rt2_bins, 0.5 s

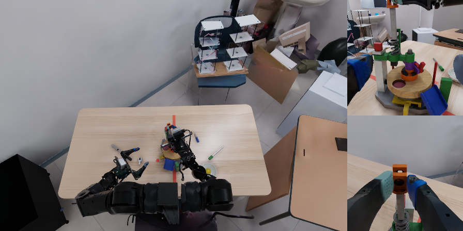R 369 10 286, 91 39 -12, 39 -92 0, 16. L 243 152 222, 54 -82 19, -84 -54 1, 83. Camera -131 -18 1224, 52 1 -86, -2 -100 -2

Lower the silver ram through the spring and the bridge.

0 128 127 133 131 123 128 255 128 128 128 128 128 128 26
